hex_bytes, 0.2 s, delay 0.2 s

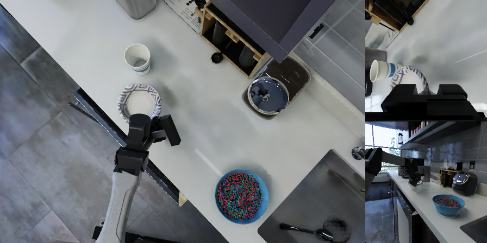R -123 951 178, 25 76 60, 35 51 -79, 12. Camera 1178, 0 98 19, 100 0 0

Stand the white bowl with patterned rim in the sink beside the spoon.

8038038057F580980DFFF
